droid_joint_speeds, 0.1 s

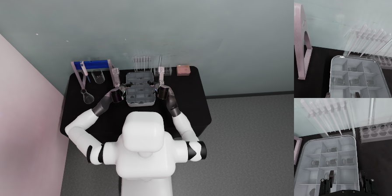R joints 29 10 -27 -100 74 50 -58, 571 -71 179, 75 20 -63, 5 -97 -26, 56. L joints -48 43 55 -106 -105 21 59, 555 135 182, 76 -16 -63, 2 -97 26, 57. Camera -134 -2 1236, 47 -1 -88, -3 -100 0

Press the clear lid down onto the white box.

done
